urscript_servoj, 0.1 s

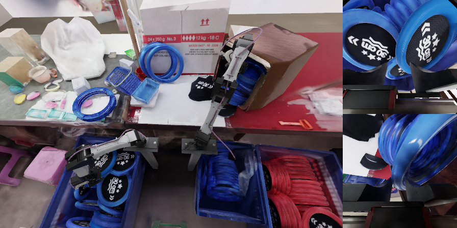R joints -26 120 140 -86 3 -64, 383 -421 249, 33 -21 -92, 54 -76 37, 36. L joints 119 169 94 -5 9 -7, -168 559 -300, 7 22 -97, 81 56 18, 70. Camera -308 -52 866, 53 6 -85, 5 -100 -4
servoj([-0.4565, 2.1027, 2.4365, -1.5064, 0.0453, -1.1096]) # right
rq_move(149) # right
servoj([2.0828, 2.9473, 1.6319, -0.0896, 0.1629, -0.1202]) # left
rq_move(50) # left

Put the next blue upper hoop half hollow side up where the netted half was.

servoj([-0.4207, 1.9840, 2.2944, -1.4425, 0.0657, -1.0770]) # right
rq_move(255) # right
servoj([2.0791, 2.7296, 1.5037, -0.1634, 0.1712, -0.1112]) # left
rq_move(51) # left
